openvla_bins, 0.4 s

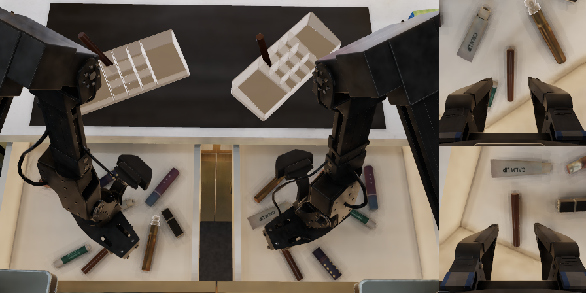R 134 163 898, -16 33 93, 90 -34 28, 45. L -205 160 893, -1 37 93, 73 64 -25, 44. Camera 810, 2 -39 -92

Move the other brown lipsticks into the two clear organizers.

128 129 128 128 129 128 177 128 128 129 128 129 129 175
